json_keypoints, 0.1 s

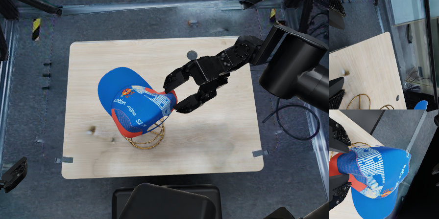R 381 -23 346, -19 65 -73, 88 44 16, 40. L 265 443 275, 76 -32 -57, -39 -92 0, 82. Camera 168 6 1006, 27 -1 -96, -4 -100 0
{"right": {"points": [404.5, -101.9, 433.8, 355.0, -36.6, 341.2, 407.8, -10.2, 350.9]}, "left": {"points": [174.5, 480.5, 343.0, 245.7, 395.5, 274.3, 285.2, 489.9, 274.7]}}

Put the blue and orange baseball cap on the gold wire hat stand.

{"right": {"points": [406.8, -100.2, 428.9, 357.4, -38.3, 335.6, 398.0, -13.7, 342.8]}}
